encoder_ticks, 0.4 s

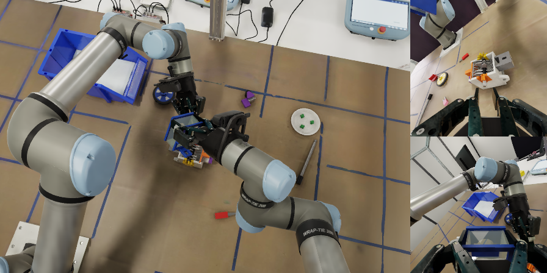R joints 92 -85 129 -185 -38 5, 496 -12 307, 45 80 -40, 57 -60 -56, 74. L joints -101 -147 -47 -124 62 -162, 570 -7 102, -73 -35 -59, 4 84 -54, 28. Camera 256 -122 972, 30 7 -95, 22 -98 0
3092,1083,3519,-60,1614,2100,74,895,378,1517,639,2750,206,28

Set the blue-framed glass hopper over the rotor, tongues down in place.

3095,1073,3531,-70,1626,2104,48,895,378,1517,639,2750,206,28
